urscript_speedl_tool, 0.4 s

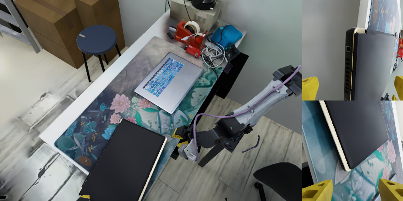R 113 810 269, -80 58 12, -45 -72 53, 51. L -251 862 25, 9 52 85, 15 -85 50, 87. Camera 899, 0 87 50, 100 0 0

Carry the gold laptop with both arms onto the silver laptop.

speedl(in_tool([0.016, -0.039, 0.019, -0.14, 0.07, 0.00]), a=5) # right
rq_move(118) # right
speedl(in_tool([0.015, -0.013, 0.030, -0.19, 0.05, -0.03]), a=5) # left
rq_move(23) # left
